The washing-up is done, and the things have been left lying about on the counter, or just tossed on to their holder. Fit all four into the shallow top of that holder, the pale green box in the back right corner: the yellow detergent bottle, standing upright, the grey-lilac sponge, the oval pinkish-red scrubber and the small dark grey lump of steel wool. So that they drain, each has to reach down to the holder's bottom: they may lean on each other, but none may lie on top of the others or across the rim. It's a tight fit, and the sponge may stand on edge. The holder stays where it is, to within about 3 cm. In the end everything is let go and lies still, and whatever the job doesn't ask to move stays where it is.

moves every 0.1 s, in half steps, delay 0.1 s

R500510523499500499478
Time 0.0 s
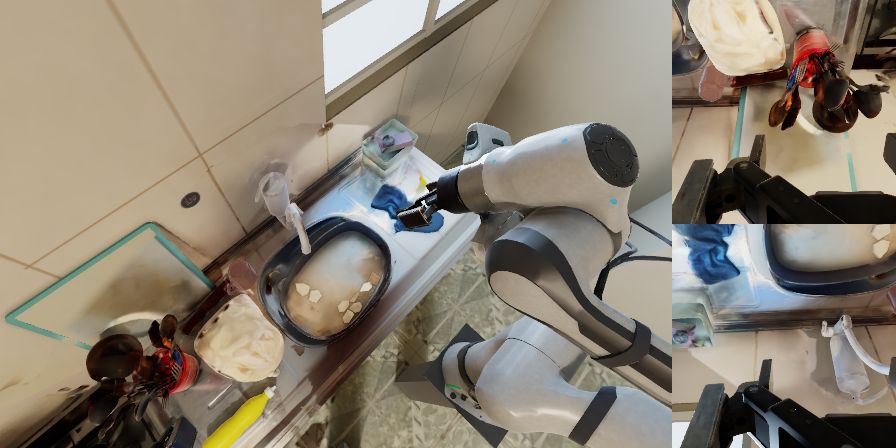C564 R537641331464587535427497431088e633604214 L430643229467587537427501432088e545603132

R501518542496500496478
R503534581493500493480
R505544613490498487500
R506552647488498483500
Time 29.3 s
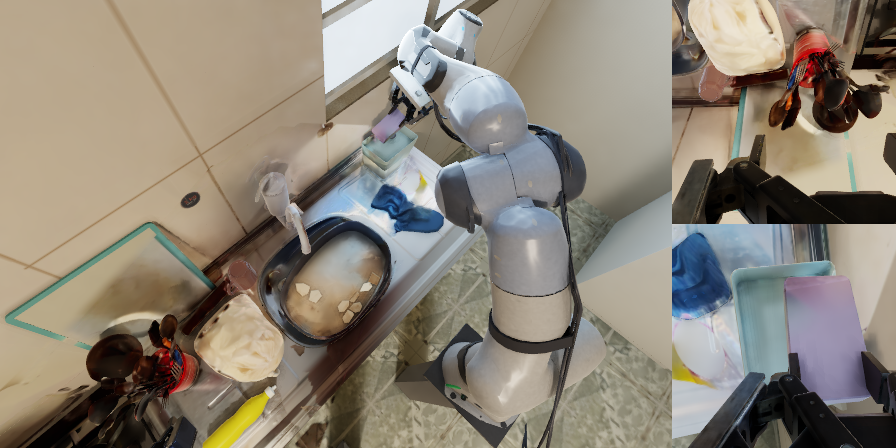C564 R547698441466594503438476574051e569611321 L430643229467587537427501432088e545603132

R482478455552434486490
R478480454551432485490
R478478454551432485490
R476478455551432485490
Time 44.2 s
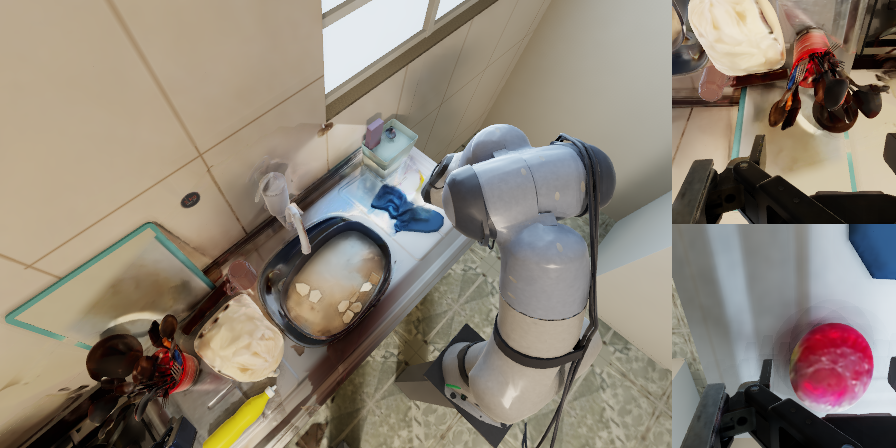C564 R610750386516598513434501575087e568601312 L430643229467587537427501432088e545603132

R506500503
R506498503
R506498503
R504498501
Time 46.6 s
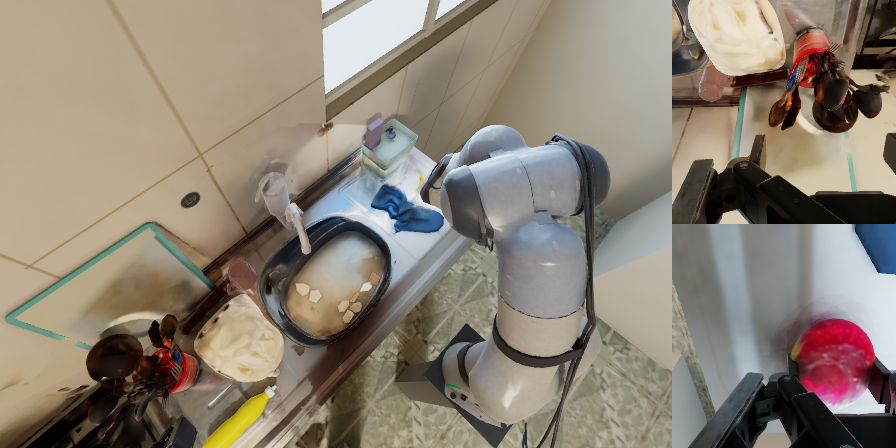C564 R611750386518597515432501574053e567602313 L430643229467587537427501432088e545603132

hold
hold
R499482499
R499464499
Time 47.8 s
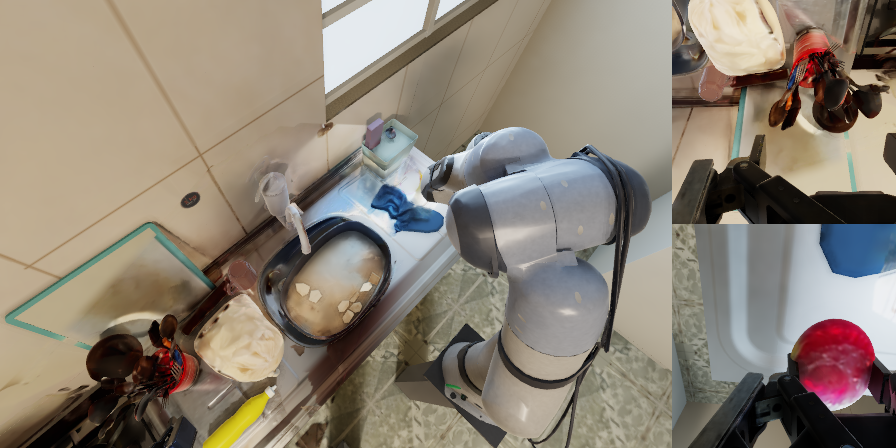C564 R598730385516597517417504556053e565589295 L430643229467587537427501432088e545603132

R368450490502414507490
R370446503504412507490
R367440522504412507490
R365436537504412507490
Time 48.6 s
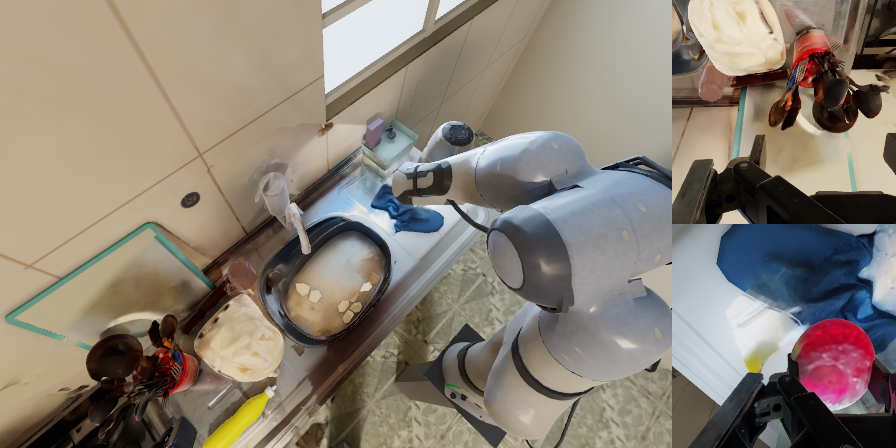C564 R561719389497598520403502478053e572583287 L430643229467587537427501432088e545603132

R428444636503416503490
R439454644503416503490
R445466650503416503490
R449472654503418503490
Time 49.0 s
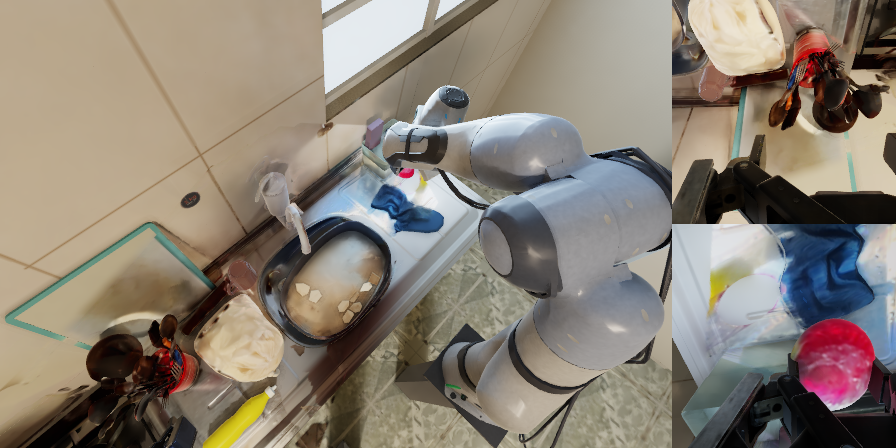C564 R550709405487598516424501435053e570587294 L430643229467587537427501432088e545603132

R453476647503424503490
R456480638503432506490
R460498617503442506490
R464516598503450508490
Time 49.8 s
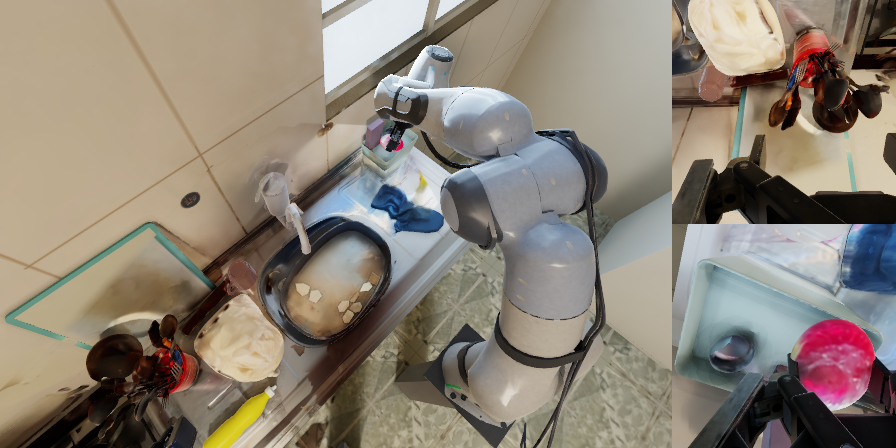C564 R545712427484598507464501407053e566601312 L430643229467587537427501432088e545603132

R484486526503494511490
R485482524503494511490
R486484523503496511490
R488484521503496511490
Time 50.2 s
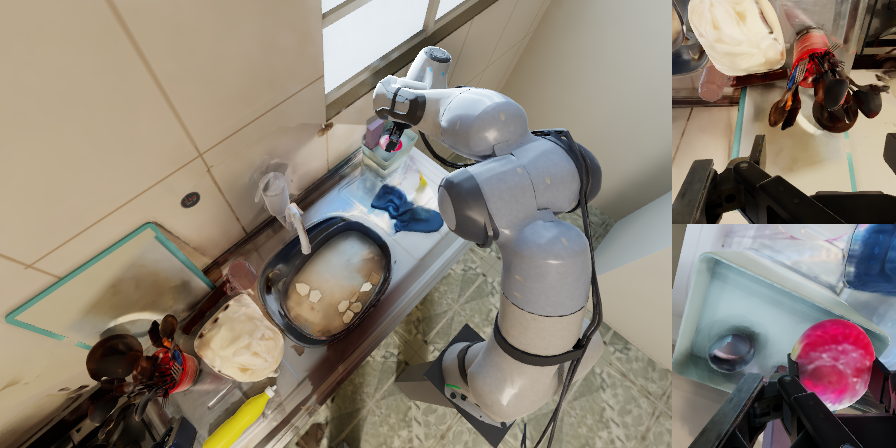C564 R544712428483598507467501406053e567602314 L430643229467587537427501432088e545603132

R492488520503496508490
R496494516
R497500509
R496504504
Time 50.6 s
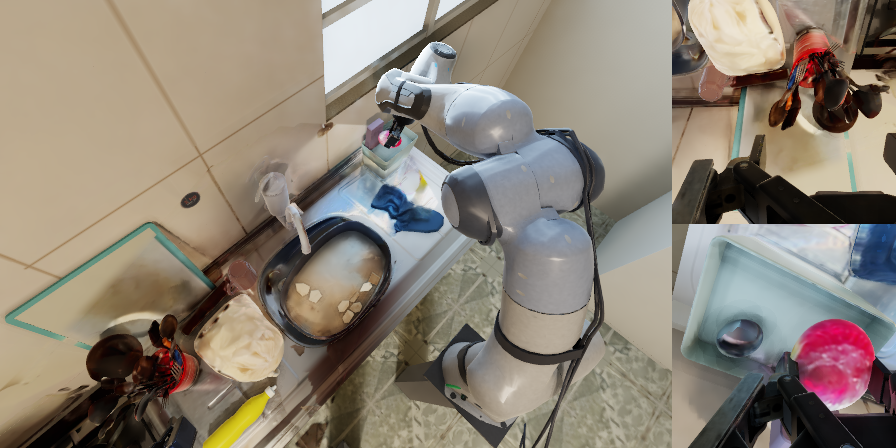C564 R543710430479597508468501405053e568603314 L430643229467587537427501432088e545603132

R496506499
R497502497
R499500499
hold
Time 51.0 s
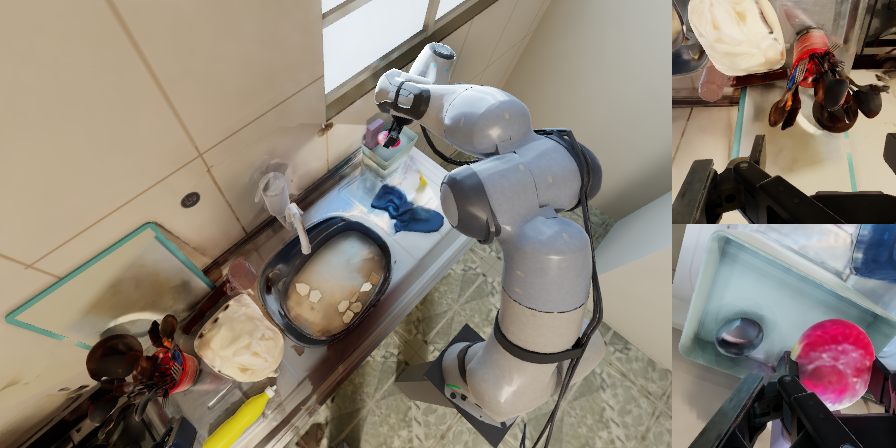C564 R542711430479597507468500405053e568604315 L430643229467587537427501432088e545603132

hold
R503516500
R504536498
R504534498
R504544498
R503542500
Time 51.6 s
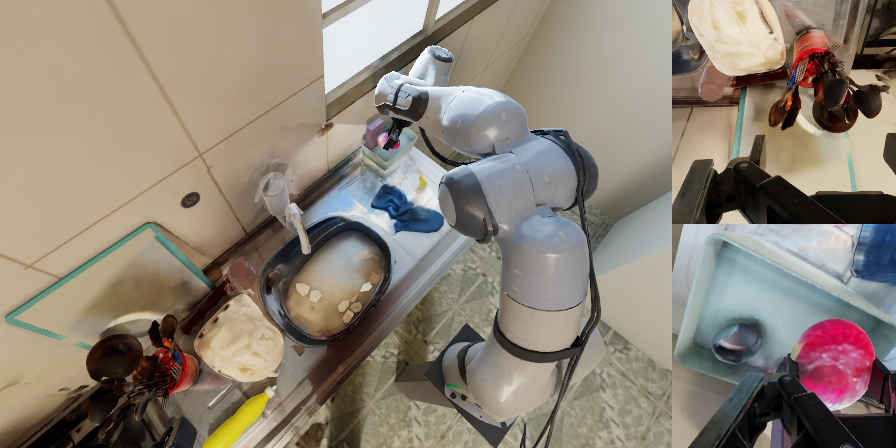C564 R543715430479598507468500405053e567605316 L430643229467587537427501432088e545603132

R503540500
R503528500
R503524500
R503520500
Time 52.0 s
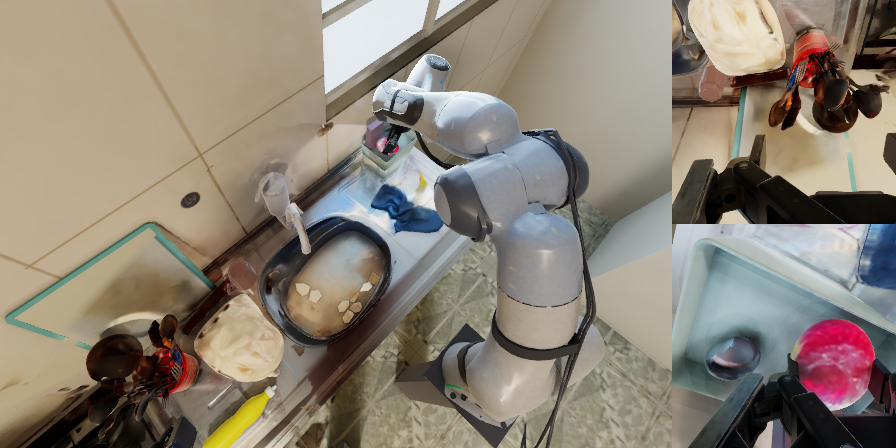C564 R542720430479598507468500405053e566607318 L430643229467587537427501432088e545603132

R503520500
R503522500
R504524498
R504524498
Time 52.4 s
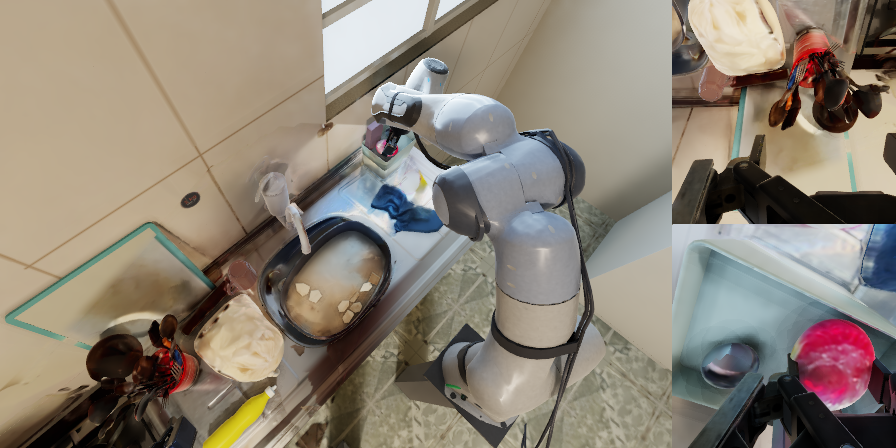C564 R542722430479598507468500405053e566608318 L430643229467587537427501432088e545603132

R504518498
R504512498
R503506500
R503504500
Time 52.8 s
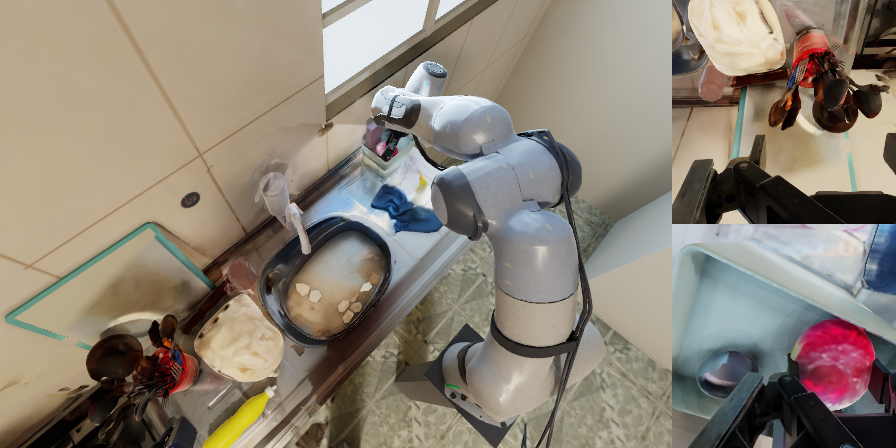C564 R542724430479598507468500405053e566609319 L430643229467587537427501432088e545603132

R503504497
R504504496
R503502494
R503502494
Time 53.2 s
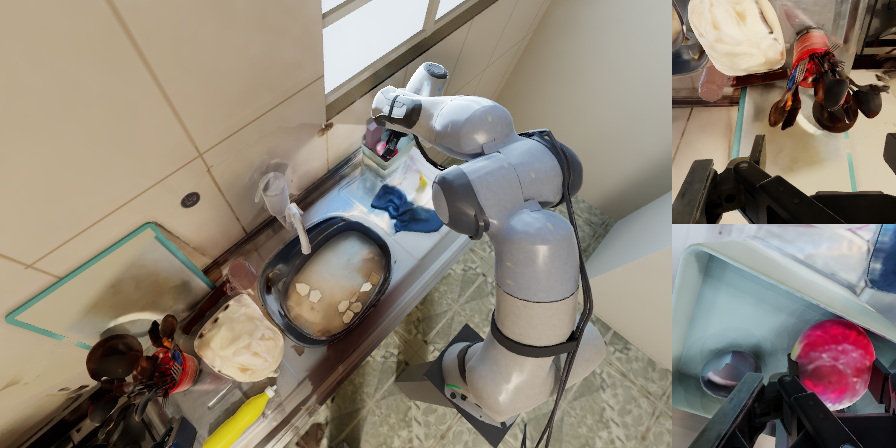C564 R543725431479597508468501405053e566609319 L430643229467587537427501432088e545603132

R503500494
R503500494
R503500494
R503500494
R501498493
R500498494
R500498494
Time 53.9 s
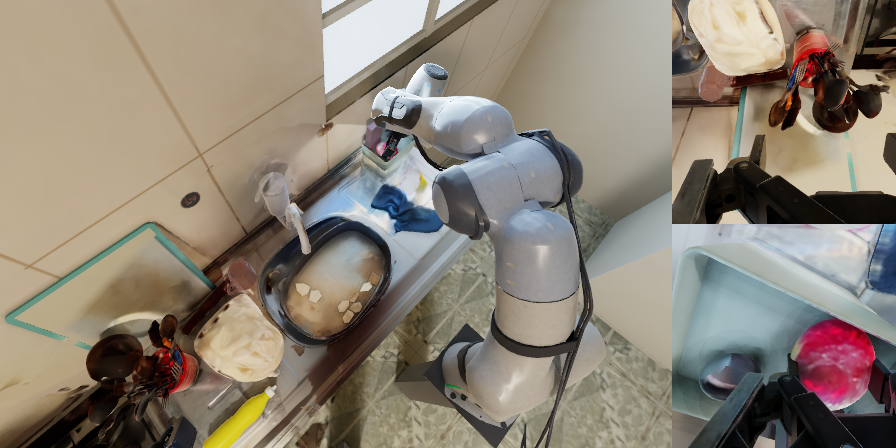C564 R543725430479597508468501405053e566609319 L430643229467587537427501432088e545603132

R500498497
hold
hold
hold
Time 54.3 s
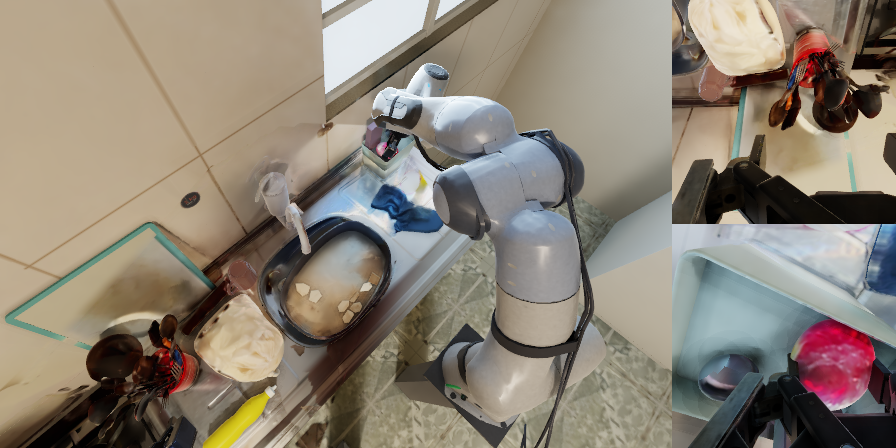C564 R543725430479597508468501405053e566608319 L430643229467587537427501432088e545603132

R499500499500500500518
R499500499500500500518
R499500499500500500518
R499498501500500500509
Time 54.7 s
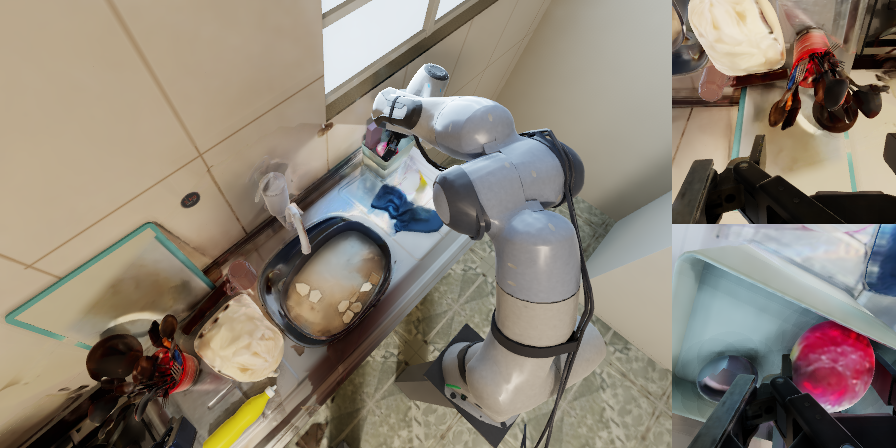C564 R543725429479597507468500405071e566608319 L430643229467587537427501432088e545603132

R499494504
R497492506
R497494506
R497494506
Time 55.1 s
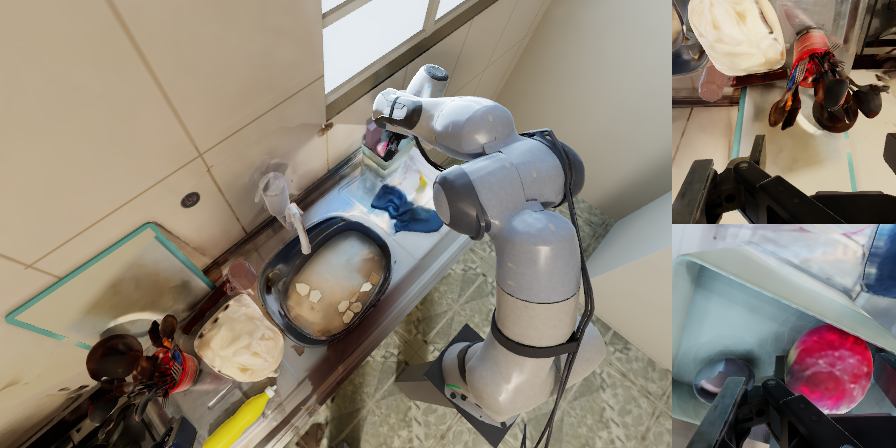C564 R543725429479597507468500405070e566608319 L430643229467587537427501432088e545603132

R499498504
hold
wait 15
R501484501
R501466501
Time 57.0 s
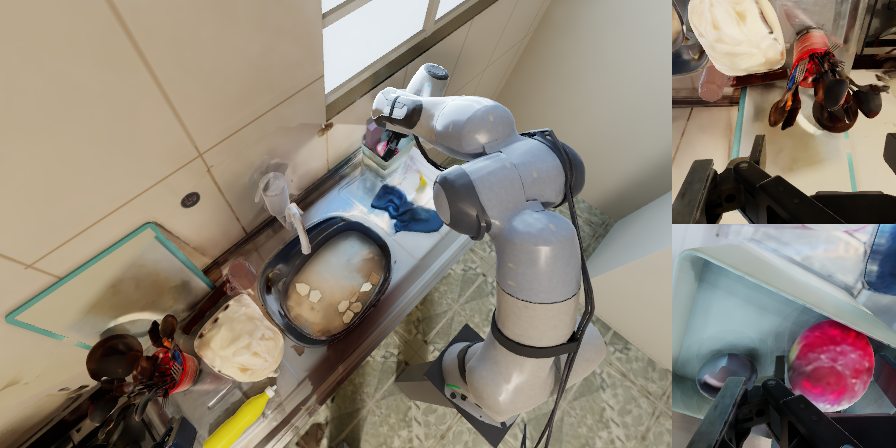C564 R543724430479597508468501405070e567608319 L430643229467587537427501432088e545603132

R501436499
R503412491
R495404448494508497500
R485406406490516496500
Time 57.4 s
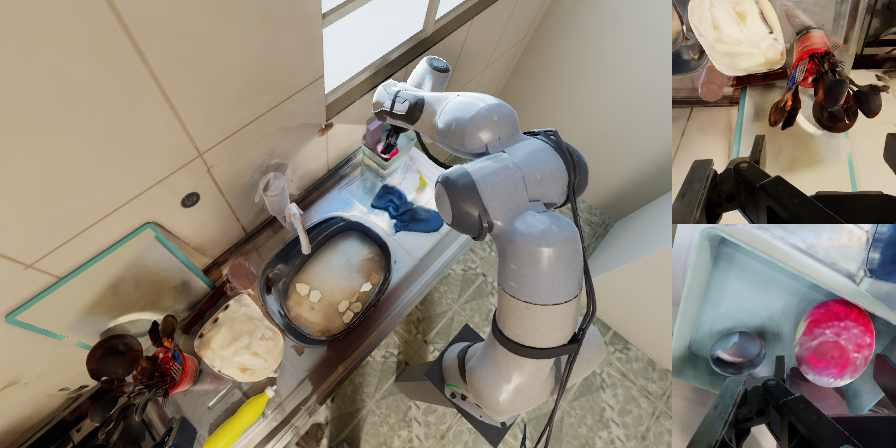C564 R541716432477597509468501405070e567605316 L430643229467587537427501432088e545603132

R472438353484528493500
R465470311480536492500
R463496284479542491500
R466506279480544492500
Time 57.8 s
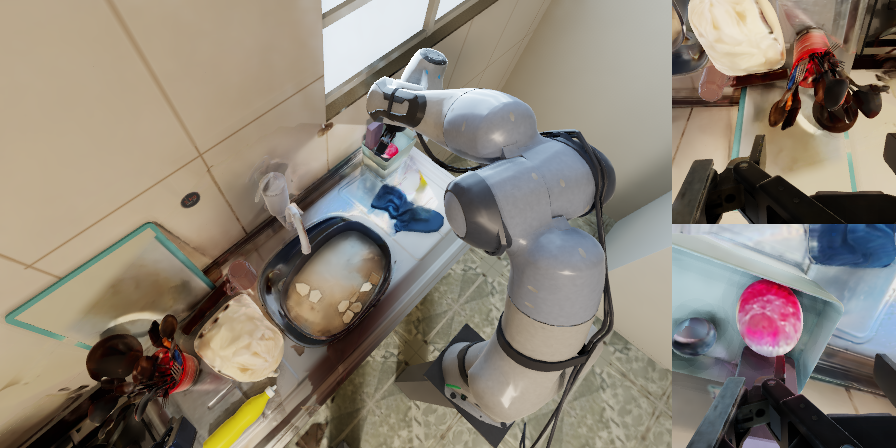C564 R533709414480598504453494412070e567596305 L430643229467587537427501432088e545603132

R471510279483544492500
R474506281483544492500
R479504283484544493500
R479504285483544495500
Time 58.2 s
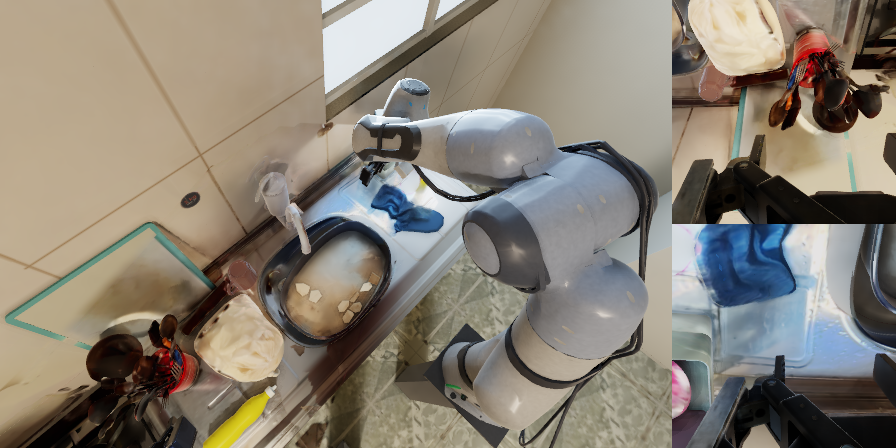C564 R525712386484599498434487426070e568587292 L430643229467587537427501432088e545603132

R479504288483544495500
R479506288483544495500
R477508290486544495500
R479508291486544495500
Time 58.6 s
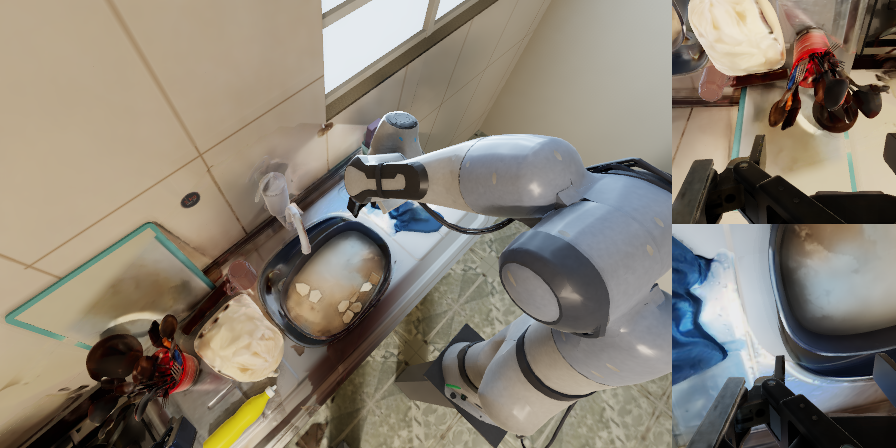C564 R518715358485598491418483445070e573581280 L430643229467587537427501432088e545603132

R482510291487542496500
R484510294487542496500
R485510297486542497500
R482510297486544497500
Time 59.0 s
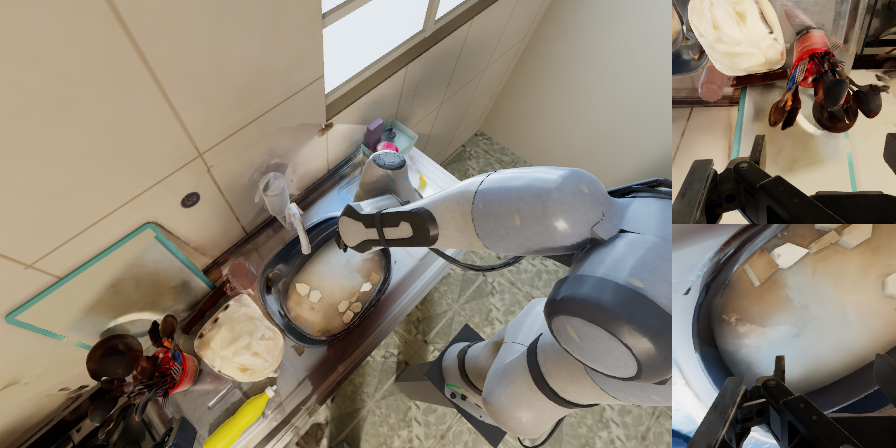C564 R512718330487598486408482466070e578578271 L430643229467587537427501432088e545603132

R473510300484546499500
R465510303484546499500
R455510310484546499500
R445510317484546499500
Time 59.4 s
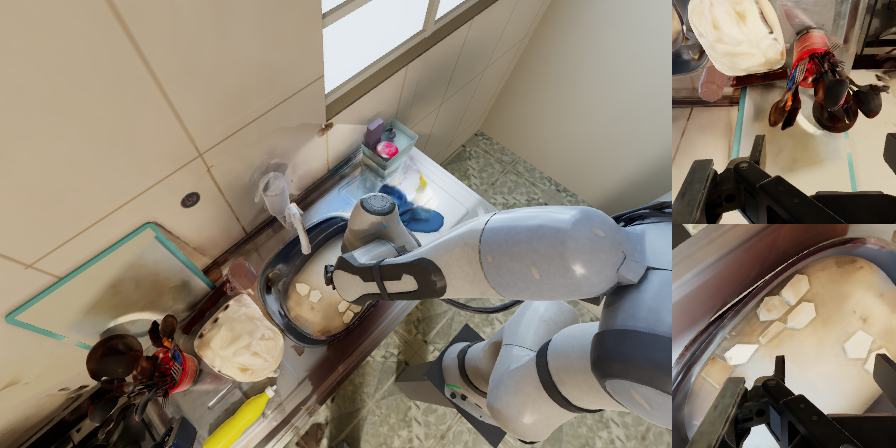C564 R504720302485597480402482489070e581577264 L430643229467587537427501432088e545603132

R434510329484548499500
R426510337484548499500
R415512349484548496500
R404516358483548495500
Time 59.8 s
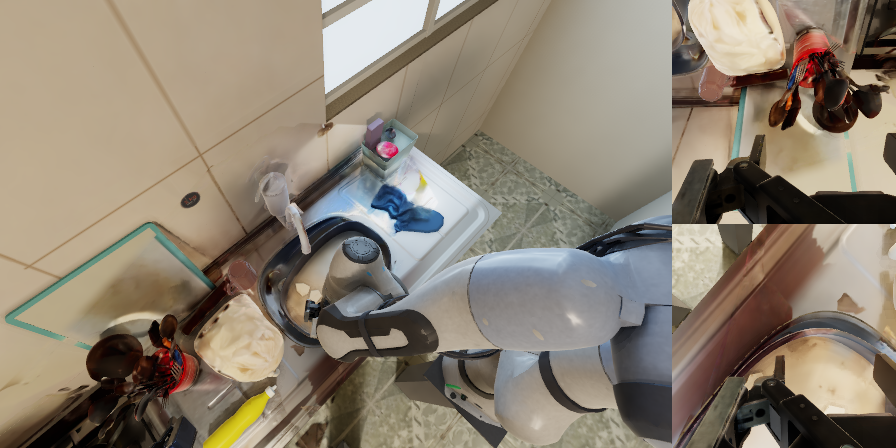C564 R491720276480595476402483514070e578577260 L430643229467587537427501432088e545603132

R386518371481548493500
R372518377481548493500
R363520385481548493500
R359522387480548495500
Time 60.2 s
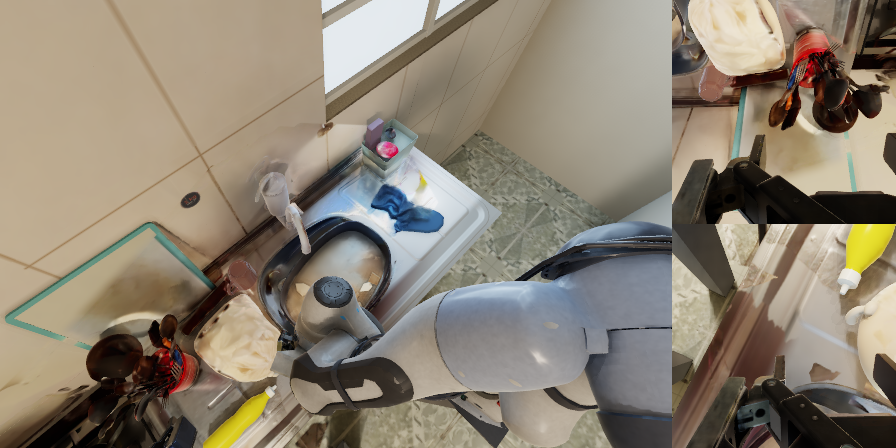C564 R476720258477593472407487534070e570578258 L430643229467587537427501432088e545603132

R358522388480548495500
R358522388480548495500
R372534399483544495500
R388548412484538496500
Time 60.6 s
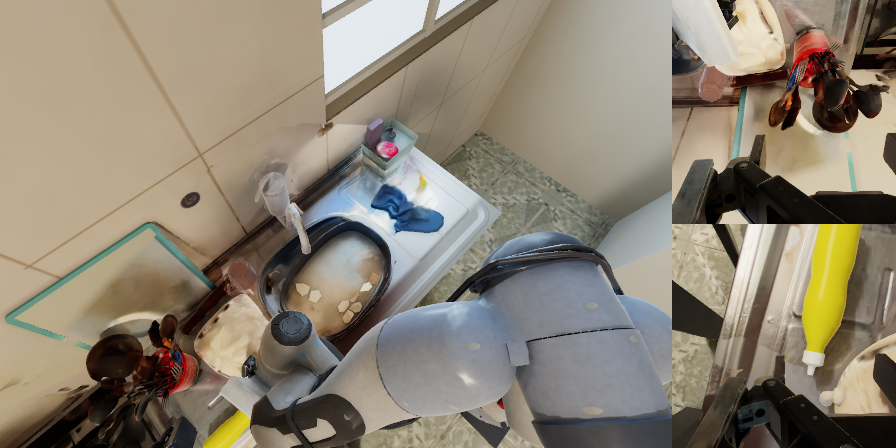C564 R452722239472591469419495558070e552585258 L430643229467587537427501432088e545603132

R415564435489530497500
R438572455491526497500
R460564473494520497500
R474550484496516499500
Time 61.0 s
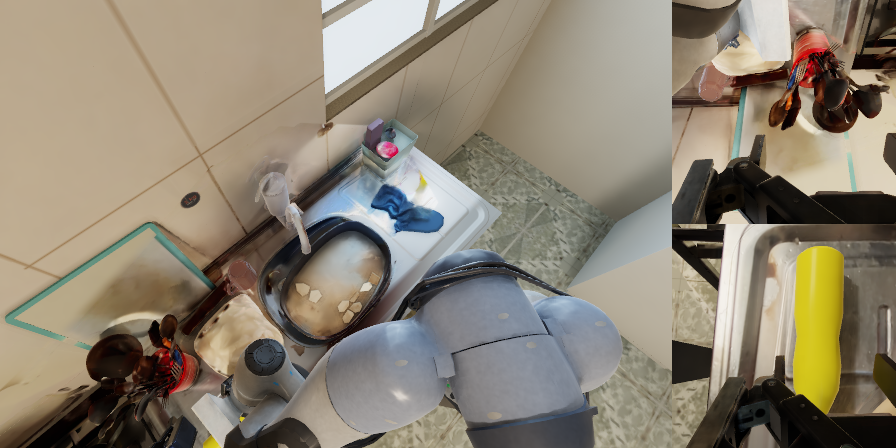C564 R441731230469590468427500568070e540592257 L430643229467587537427501432088e545603132

R487526490497512500500
R494508494499508501500
R500496497
R504492498
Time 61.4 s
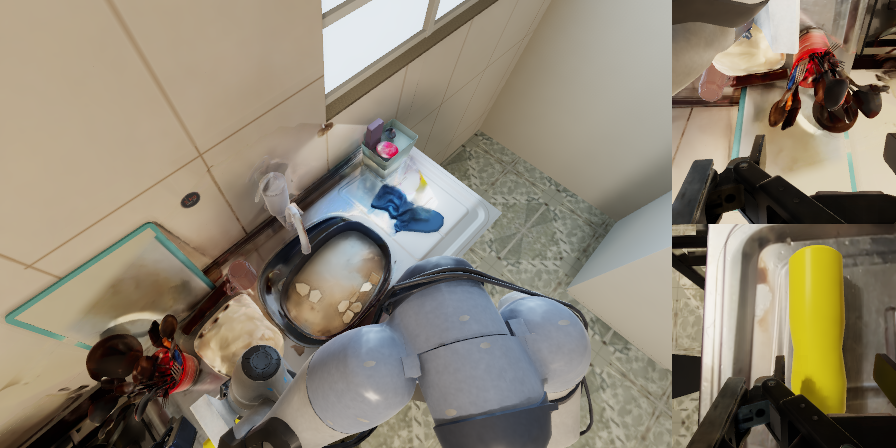C564 R439735229469589468429501571070e535596257 L430643229467587537427501432088e545603132

R506494500
R506494500
R508496500
R507496501
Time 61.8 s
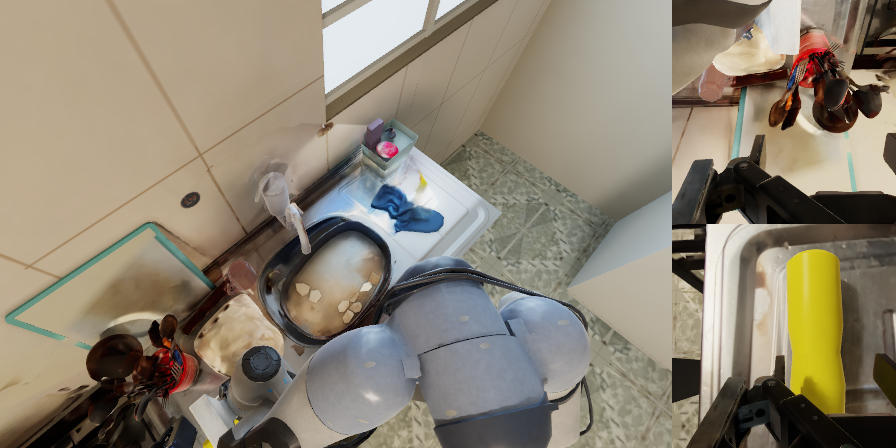C564 R438735229468589468431501572070e535596257 L430643229467587537427501432088e545603132

R509498503
R510498504
R510498504
R509498503
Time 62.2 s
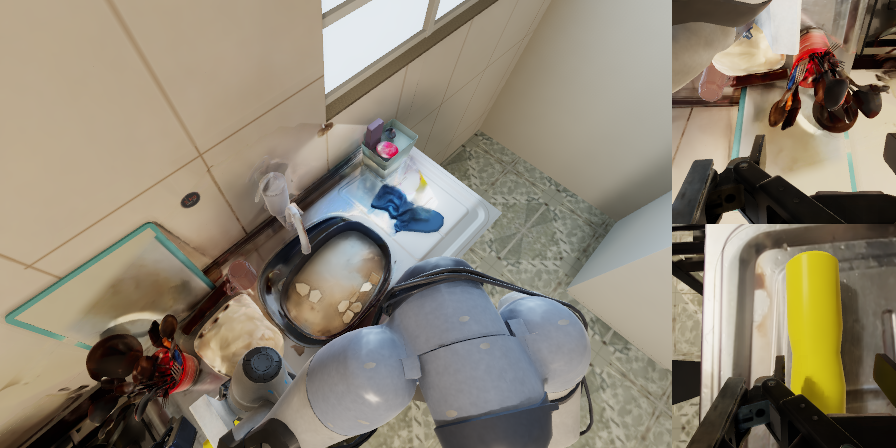C564 R439735229467589468431501572070e535596257 L430643229467587537427501432088e545603132

R507496501
R504494501
R503494500
hold
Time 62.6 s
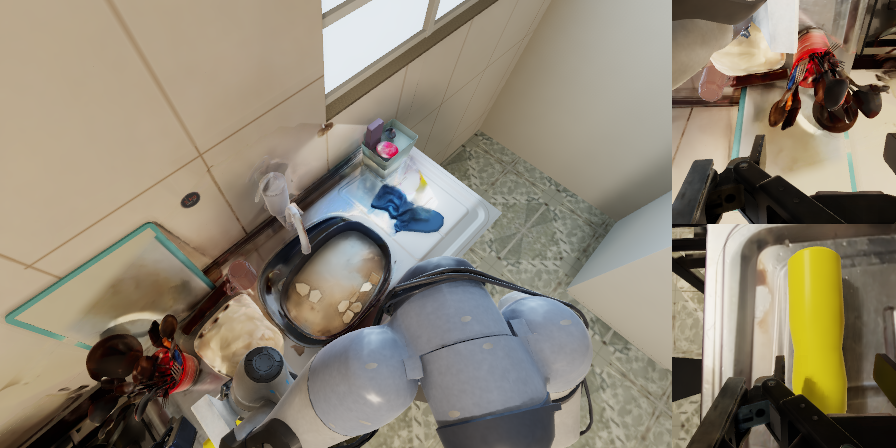C564 R439735229468589468431500572070e535596257 L430643229467587537427501432088e545603132

hold
hold
hold
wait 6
R494524492500498500510
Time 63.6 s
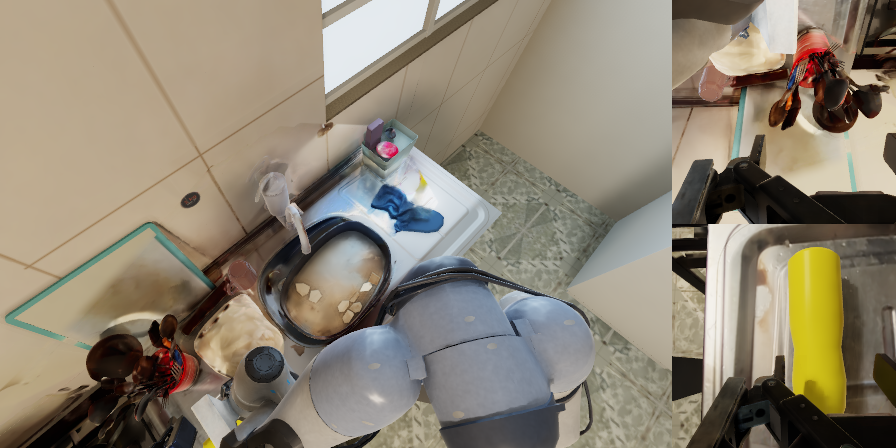C564 R440734229467589468430500572070e536596257 L430643229467587537427501432088e545603132

R488540486500498500510
R484552482500498500509
R479548488
R470546491
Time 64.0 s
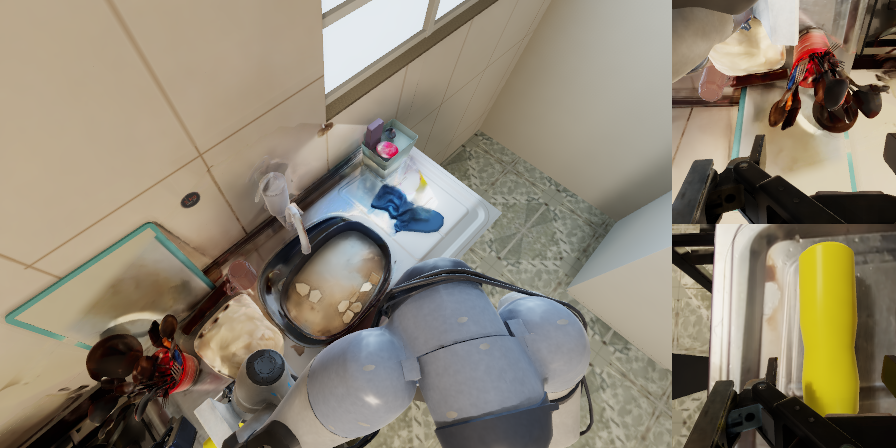C564 R441737227469589468429501571080e534597257 L430643229467587537427501432088e545603132

R467542494
R466538495
R469536495
R470532496
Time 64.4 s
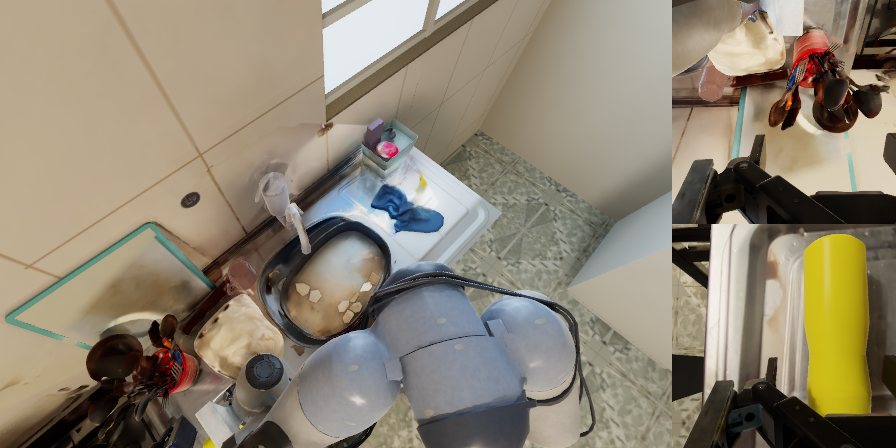C564 R440743226470590468429501570080e530601257 L430643229467587537427501432088e545603132

R472530498
R470530499
R472528501
R473524502
